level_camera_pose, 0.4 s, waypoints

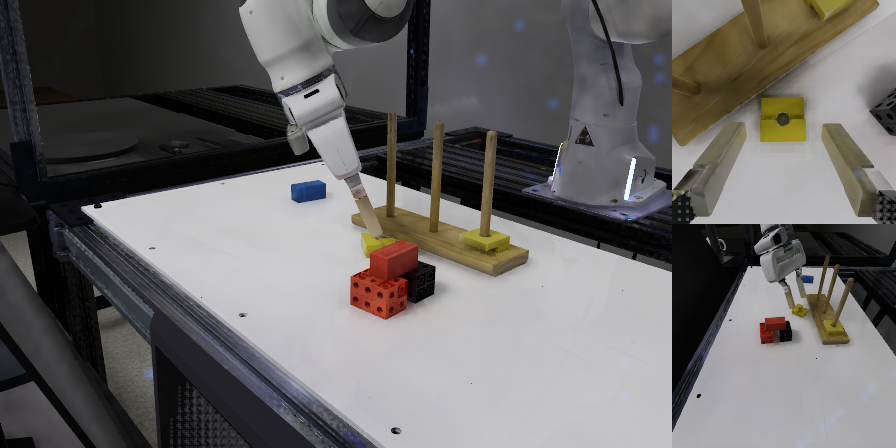R 49 299 856, 42 91 3, 9 -1 -100, 71. Camera 352, 0 34 94, 100 0 0
R512575464542591503509499400071

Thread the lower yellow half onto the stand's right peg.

R513575465542591503509499400072
